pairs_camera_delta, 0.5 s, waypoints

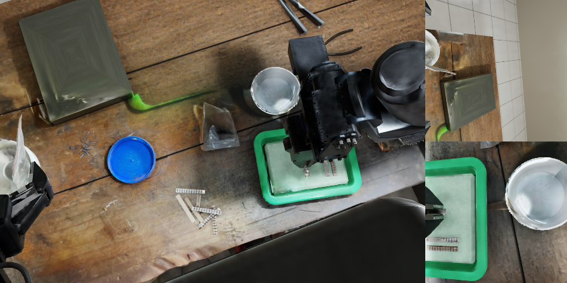R 147 25 811, 1 34 94, 99 -13 4, 6. L -276 39 639, -20 -62 76, 97 -21 8, 107. Camera 853, 0 -24 -97

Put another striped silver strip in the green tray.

R: position x=+25 y=-3 z=+21 rotation rx=-0.1 ry=+0.1 rz=-0.6 grip=+10
